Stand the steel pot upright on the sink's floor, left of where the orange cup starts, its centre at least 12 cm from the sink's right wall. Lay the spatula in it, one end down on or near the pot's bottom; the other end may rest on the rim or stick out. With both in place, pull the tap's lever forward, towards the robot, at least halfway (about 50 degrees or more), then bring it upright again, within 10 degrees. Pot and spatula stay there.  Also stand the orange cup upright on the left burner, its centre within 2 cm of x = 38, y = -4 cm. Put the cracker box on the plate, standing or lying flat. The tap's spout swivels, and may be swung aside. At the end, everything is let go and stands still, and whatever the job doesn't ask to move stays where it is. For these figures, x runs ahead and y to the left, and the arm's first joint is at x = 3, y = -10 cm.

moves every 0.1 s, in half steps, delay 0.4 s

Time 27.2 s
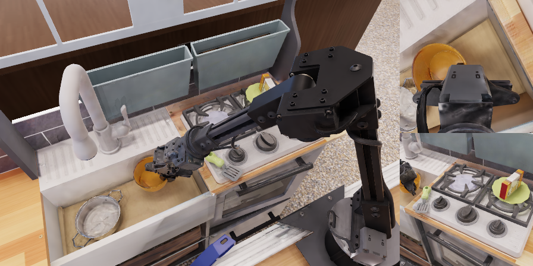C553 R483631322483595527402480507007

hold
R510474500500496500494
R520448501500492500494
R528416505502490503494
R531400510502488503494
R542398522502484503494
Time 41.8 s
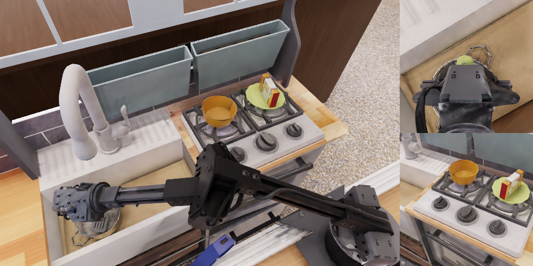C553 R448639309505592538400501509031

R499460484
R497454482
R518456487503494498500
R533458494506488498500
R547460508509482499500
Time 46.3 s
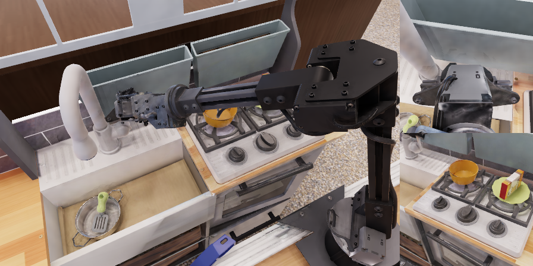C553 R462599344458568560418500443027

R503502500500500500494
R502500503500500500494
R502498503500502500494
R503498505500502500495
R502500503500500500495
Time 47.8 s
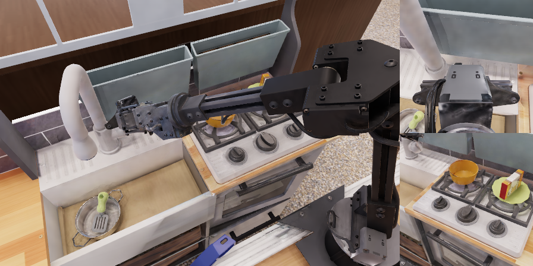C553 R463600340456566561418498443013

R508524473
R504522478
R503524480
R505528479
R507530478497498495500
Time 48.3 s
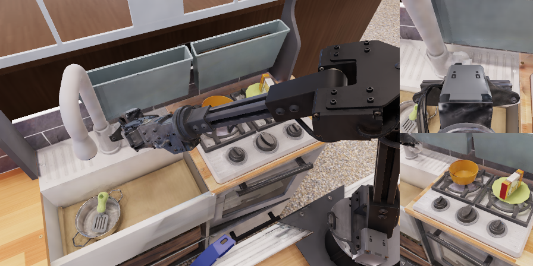C553 R465603335456565561418498443012

R507532478498496494500
R507532478498496494500
R505526482497498495500
R503524483497496495500
R503524483497496492500
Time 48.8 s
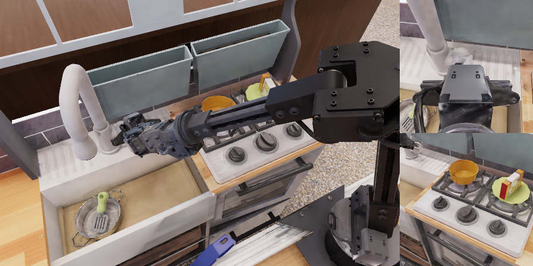C553 R466605334456565562418497444012

R504524485497498492500
R503522483498498494500
R504522485497498495500
R502518489498496494500
R500508493
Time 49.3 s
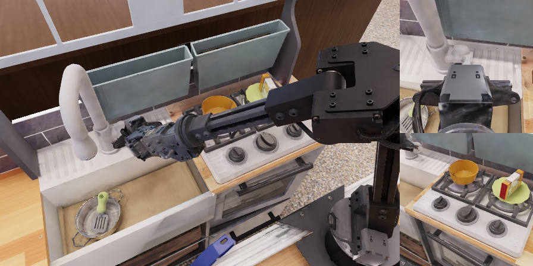C553 R466605334455564562418498443012

hold
hold
R495482506
R492462513
R488456521
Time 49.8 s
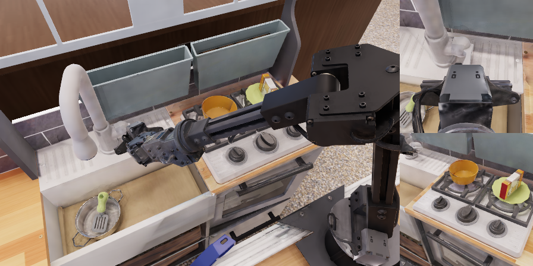C553 R467608332457566561418500443012

R483452529
R481456535
R475450544505500507500
R479456539504502509500
R483466539504504509500
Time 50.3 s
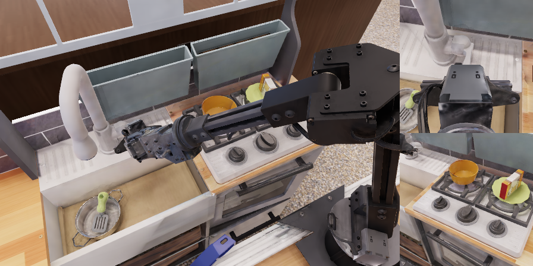C553 R467608332460571558418501442012

R484474533505502507500
R484474536505500507500
R488480525
R489482522
R490482524
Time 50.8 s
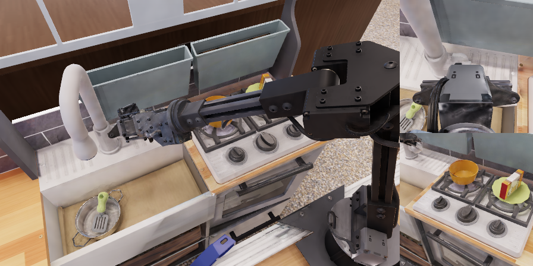C553 R464602338459570559418502442013

R488484525
R488484525
R488486525
R491486521
R493486517
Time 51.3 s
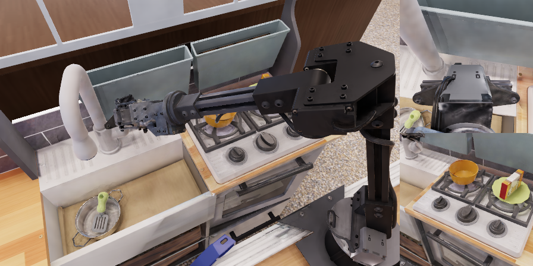C553 R462601342459569559418501442013

R495486513
R495486511
R494486509
R497486510
R495486511
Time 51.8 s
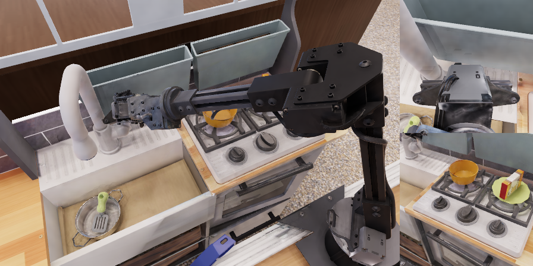C553 R461601345459569559418500443013

R496488508
R497488507
R498492504
R500492503
R500492503
R500496503
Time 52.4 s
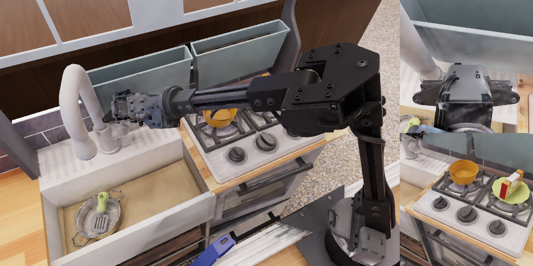C553 R460601345459569559418500443013

hold
R500498500500500500521
R500498500500500500521
R500502497499502498513
hold
R503504500
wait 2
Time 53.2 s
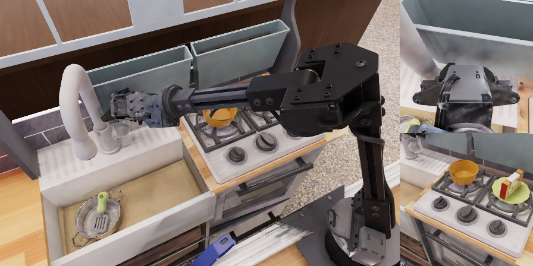C553 R460600346457568560419500442032

R508482487
R514464475
R532458463
R544460452
R532484463
R534490476
R546494485
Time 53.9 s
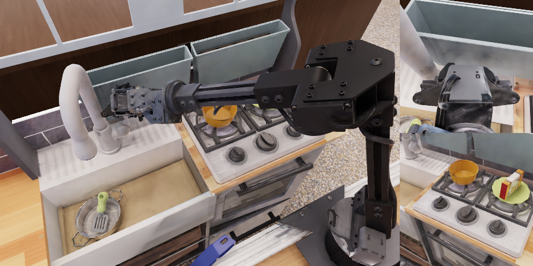C553 R463593345457567561418500443033

R551494489
R531496493
R525498497
R522500497
R523498498
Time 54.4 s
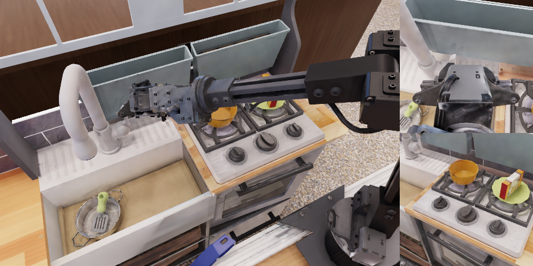C553 R473590340459568561418501443033

R518498497
R514500495
R514502495
R514502495
R511500495
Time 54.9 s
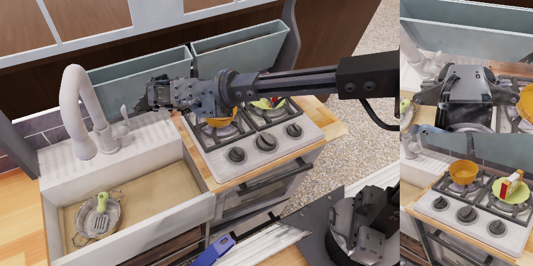C553 R479588342459567562417501444033

R508502494
R504504492
R501504492
R498506490
R499506491
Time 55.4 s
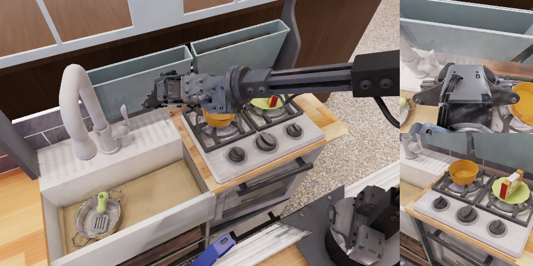C553 R482587343459567562417501444033

R499506491
R498506490
R497504492
R497502495
hold
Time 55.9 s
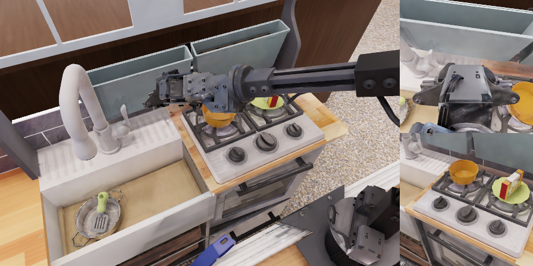C553 R483587343459567561418501443033

hold
hold
hold
hold
hold
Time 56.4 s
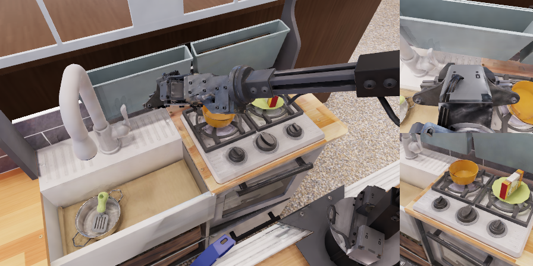C553 R483588342459568561418501443033

hold
hold
hold
hold
hold
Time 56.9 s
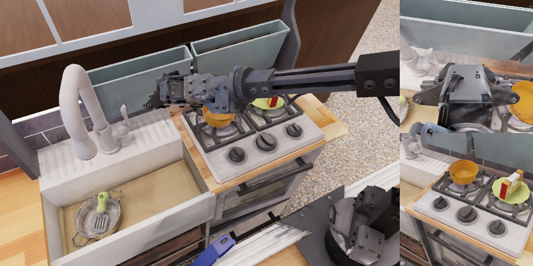C553 R483588342459568561418501443033

hold
hold
hold
hold
hold
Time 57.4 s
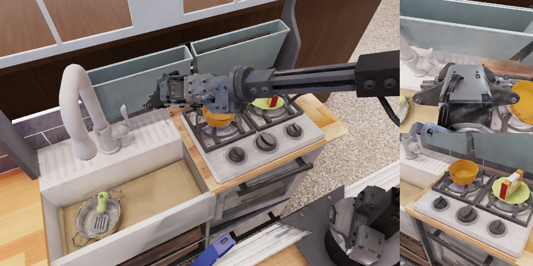C553 R483588342459568561418501443033

done
